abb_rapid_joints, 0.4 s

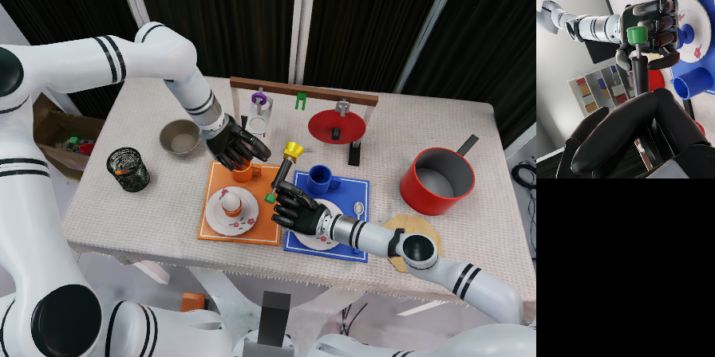R joints 21 -101 42 -94 126 13 -100, 341 31 180, 61 54 58, 28 54 -79, 21, tips -21 101 112, -40 119 134, -37 79 86, -44 88 62, -63 86 55. L joints -76 -62 -34 -75 -125 60 91, 379 62 220, -8 -96 -26, 34 22 -92, 38, tips 6 92 118, 25 124 143, 24 83 82, 40 84 70, 57 81 61. Camera 5 1 834, 47 7 -88, 15 -99 0
T_ROB_R: MoveAbsJ [21.1,-100.5,42.1,-93.7,126.4,13.3,-99.9], vmax, fine, tool0;
T_ROB_R: g_MoveTo 20.7;
T_ROB_R: Set_thumb [-20.9,101.3,112.3];
T_ROB_R: Set_index [-40.2,119.2,134.3];
T_ROB_R: Set_middle [-36.9,78.9,86.1];
T_ROB_R: Set_ring [-44.1,87.6,61.9];
T_ROB_R: Set_little [-63.3,85.8,54.7];
T_ROB_L: MoveAbsJ [-76.2,-61.7,-34.1,-74.8,-124.5,59.8,90.6], vmax, fine, tool0;
T_ROB_L: g_MoveTo 38.4;
T_ROB_L: Set_thumb [5.8,91.8,117.5];
T_ROB_L: Set_index [25.1,124.2,142.8];
T_ROB_L: Set_middle [24.2,83.2,81.8];
T_ROB_L: Set_ring [39.9,83.9,69.8];
T_ROB_L: Set_little [57.1,81.4,60.7];

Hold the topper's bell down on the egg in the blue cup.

T_ROB_R: g_MoveTo 0.0;
T_ROB_R: Set_thumb [-20.9,101.2,112.4];
T_ROB_R: Set_index [-40.2,119.0,134.3];
T_ROB_R: Set_ring [-44.2,87.6,62.0];
T_ROB_R: Set_little [-63.3,85.8,54.8];
T_ROB_L: MoveAbsJ [-78.3,-59.2,-35.5,-81.5,-116.5,54.5,95.2], vmax, fine, tool0;
T_ROB_L: g_MoveTo 45.2;
T_ROB_L: Set_index [25.1,123.8,142.7];
T_ROB_L: Set_middle [24.1,83.2,81.6];
T_ROB_L: Set_ring [39.9,83.9,69.9];
